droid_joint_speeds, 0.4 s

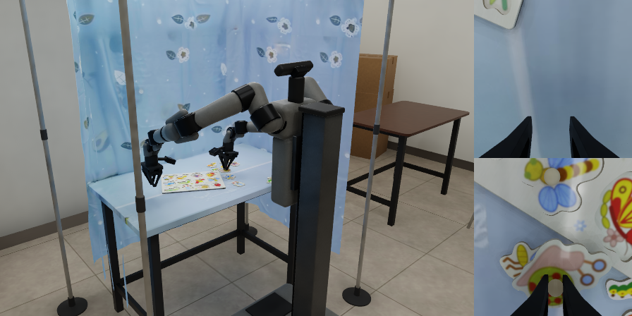R joints -35 26 -49 -95 -32 42 -78, 483 -56 48, -3 16 -99, 100 7 -2, 10. L joints -48 59 -53 -81 -15 5 -69, 476 362 82, 0 0 -100, -100 9 0, 28. Camera -1060 1173 820, 72 -61 -34, -65 -76 0

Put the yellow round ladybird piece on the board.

[-0.04, -0.72, -0.35, 0.29, -0.22, 0.23, -0.03, 0.96, 0.00, 0.00, 0.00, 0.00, 0.00, 0.00, 0.00, 0.68]
